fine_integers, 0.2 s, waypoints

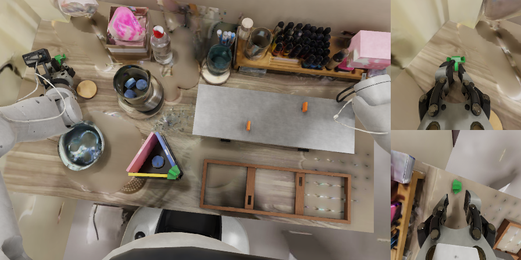R 532 -480 66, 20 -46 -87, -91 -41 1, 38. L 516 546 27, 76 45 -48, 51 -86 0, 7. Camera 223 24 913, 17 3 -99, 18 -98 0
53151,-48007,6569,23391,-15096,6234,3785,51617,54618,2656,-23986,-6609,-14290,684

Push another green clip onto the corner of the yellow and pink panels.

53150,-48005,6568,23389,-15092,6229,3906,51571,54735,2797,-23970,-6613,-14311,0
